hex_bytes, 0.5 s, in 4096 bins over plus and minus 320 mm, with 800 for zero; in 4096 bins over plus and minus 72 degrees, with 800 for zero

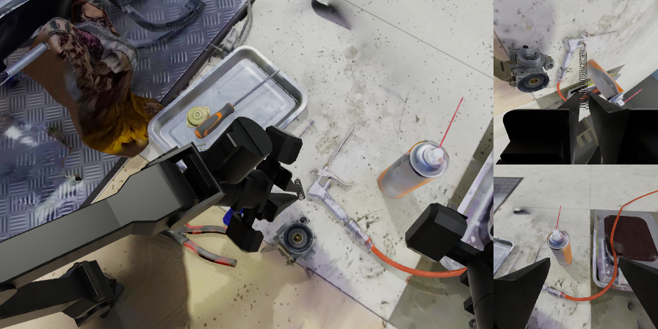R 306 478 67, 37 65 66, 87 1 -49, 86. L 78 587 139, 74 67 8, 35 -49 80, 8. Camera 749, 0 95 30, 100 0 0

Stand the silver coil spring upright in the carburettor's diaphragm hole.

80080080080080080001575178C7AD8477B75D2FFF
